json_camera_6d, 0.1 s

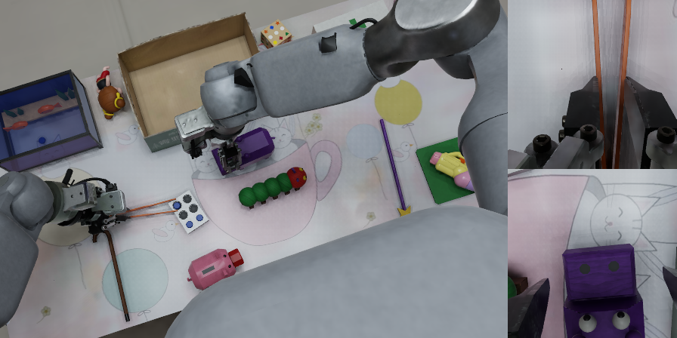R -72 -33 1162, -12 28 95, -42 -88 21, 71. L -273 97 1211, 40 14 91, 19 96 -23, 16. Camera 1221, 0 -22 -97
{"right": {"position": [-0.072, -0.033, 1.162], "rotation": [-0.899, 0.374, -0.228, -0.421, -0.882, 0.210], "gripper": 0.071}, "left": {"position": [-0.273, 0.097, 1.211], "rotation": [0.898, -0.260, -0.355, 0.187, 0.955, -0.228], "gripper": 0.016}}

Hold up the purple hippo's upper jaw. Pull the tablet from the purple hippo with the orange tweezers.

{"right": {"position": [-0.072, -0.033, 1.162], "rotation": [-0.899, 0.375, -0.228, -0.421, -0.882, 0.209], "gripper": 0.071}, "left": {"position": [-0.271, 0.098, 1.211], "rotation": [0.898, -0.258, -0.358, 0.184, 0.956, -0.229], "gripper": 0.014}}
